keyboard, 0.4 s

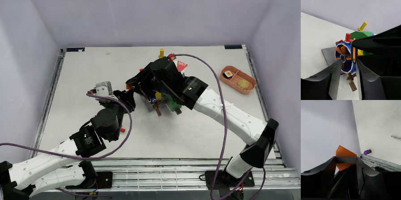R -78 640 443, -64 50 59, 47 86 -21, 36. L -102 651 419, 11 2 99, 88 -46 -9, 27. Camera 971, -2 86 51, 100 2 0

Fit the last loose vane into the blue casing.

R> a3 s5 q1 x36 L> d2 r3 s4 e1 l1
